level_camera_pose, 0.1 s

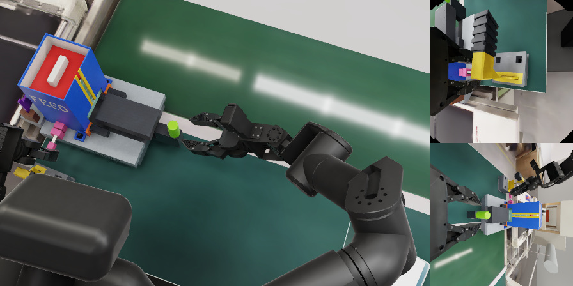R -57 1052 410, -81 50 30, 34 -1 94, 51. L -418 1105 373, 9 96 28, -95 0 33, 41. Camera 1200, 0 94 34, 100 0 0
R486763353419550530534499594051 L395776343509596528405500533041

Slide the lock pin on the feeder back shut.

L395778344509596528405500532041
